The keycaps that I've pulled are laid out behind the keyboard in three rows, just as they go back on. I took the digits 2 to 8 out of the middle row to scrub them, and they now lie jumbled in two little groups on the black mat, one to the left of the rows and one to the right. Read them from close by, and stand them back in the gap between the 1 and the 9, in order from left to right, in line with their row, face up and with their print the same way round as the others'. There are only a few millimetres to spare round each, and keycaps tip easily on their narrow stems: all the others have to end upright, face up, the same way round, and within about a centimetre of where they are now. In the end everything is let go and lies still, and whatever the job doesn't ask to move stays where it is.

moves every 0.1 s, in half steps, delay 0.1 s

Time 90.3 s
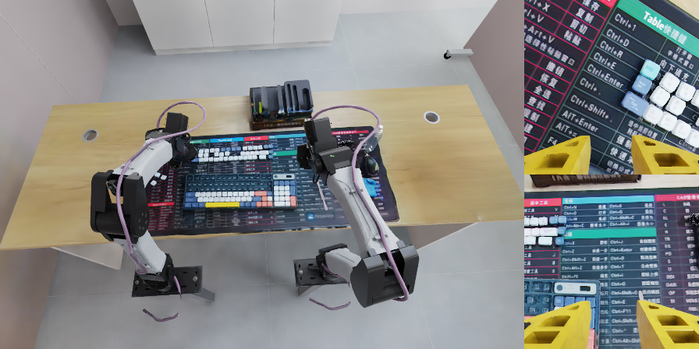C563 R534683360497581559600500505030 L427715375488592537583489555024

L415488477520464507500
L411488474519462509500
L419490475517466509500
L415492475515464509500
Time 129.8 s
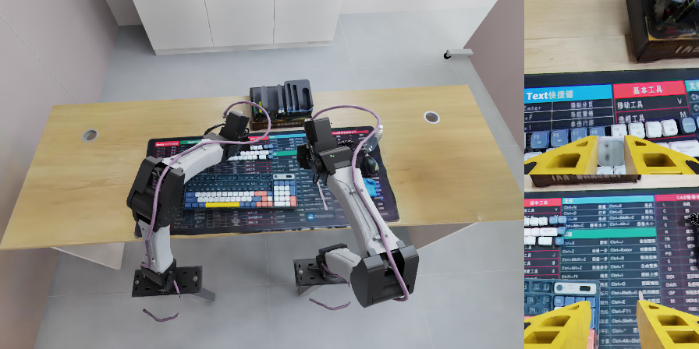C563 R534683360497581559600500505030 L476712394507576565600491499015

L488550493491488509500
L488544495493490510500
L490532497496492508500
L490526497497492508500
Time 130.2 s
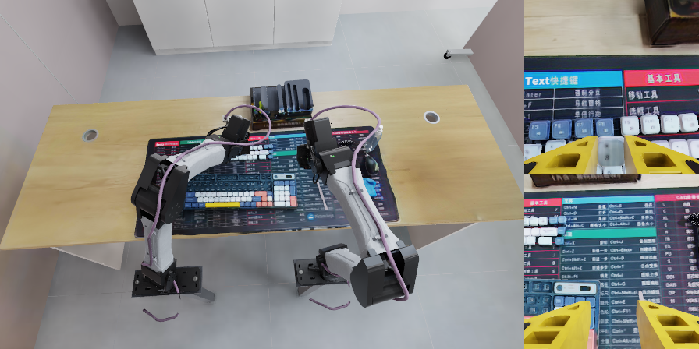C563 R534683360497581559600500505030 L475718393504579561600493502015

L490526497497492508500
L490528497497494508500
L490532495496494508500
L490530493497494508500
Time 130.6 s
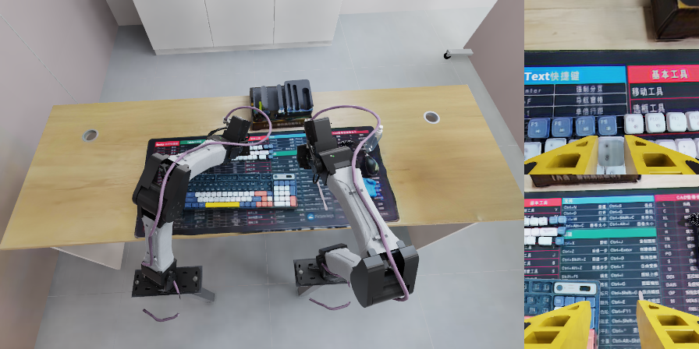C563 R534683360497581559600500505030 L475720393503580560600494503015

L490526495497494508500
L490522495500494506500
L490520495500494506500
L490520495500494506500
L490522495500494506500
L490522495500494506500
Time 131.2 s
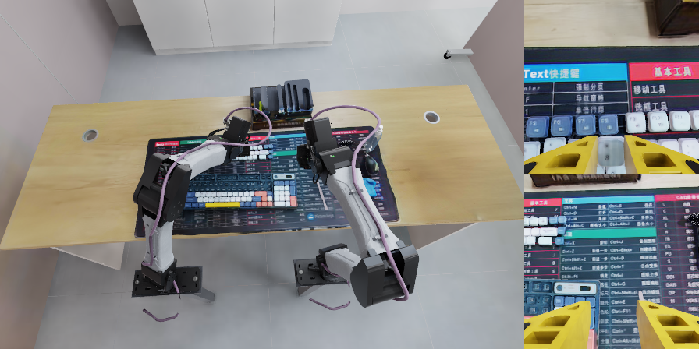C563 R534683360497581559600500505030 L475721392502580560600495503015

L492520496498494506500
L494518496498496504500
L496510496
L496504498
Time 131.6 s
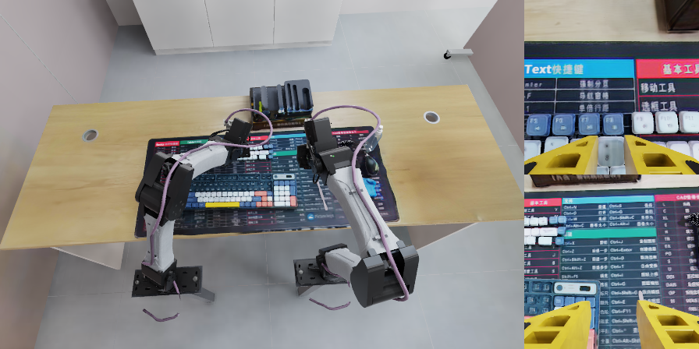C563 R534683360497581559600500505030 L474723392499581559600497505015

hold
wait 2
L500504498
L500510498498500502500
L500514498
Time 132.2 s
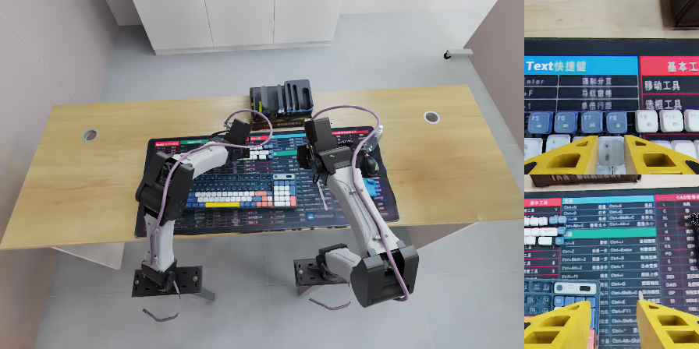C563 R534683360497581559600500505030 L473724392498581559600498506015

L500516498496500502500
L500520498
L500518498496502502500
L502512498
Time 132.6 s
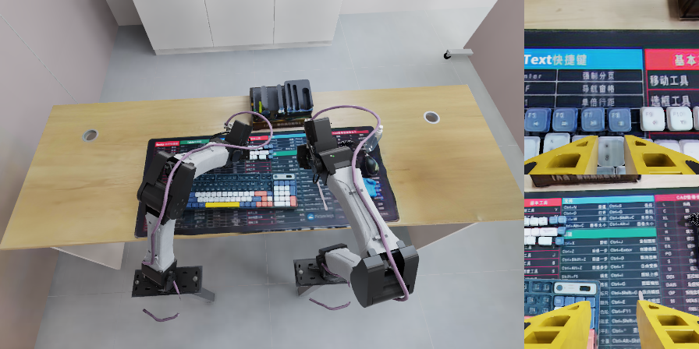C563 R534683360497581559600500505030 L473726391497582558600499506015

L502506500
hold
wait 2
L502502500
L502502500
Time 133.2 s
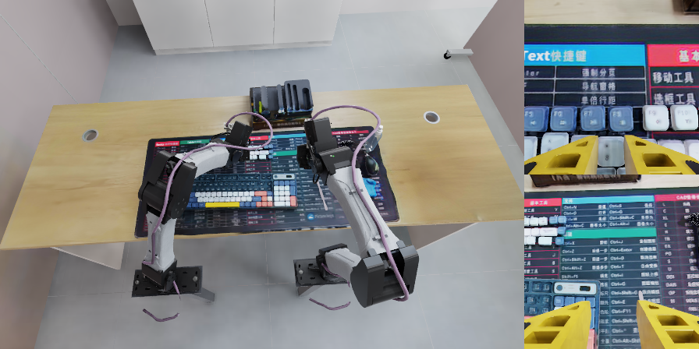C563 R534683360497581559600500505030 L473728391497582557600499506015

hold
hold
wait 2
L502498500500500500514
L502494500500500500505
